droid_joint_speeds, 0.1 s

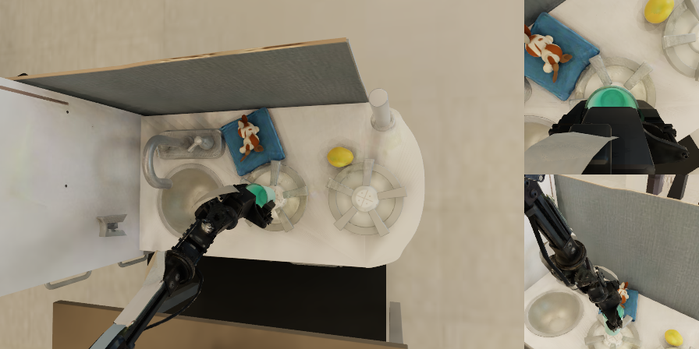R joints 2 29 34 -44 14 78, 321 -22 86, 27 -18 -95, -55 -84 0, 46. Camera 353 -246 732, 2 31 -95, 2 -95 -31

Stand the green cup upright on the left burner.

[-0.07, 0.04, -0.02, 0.00, -0.03, -0.06, 0.95]
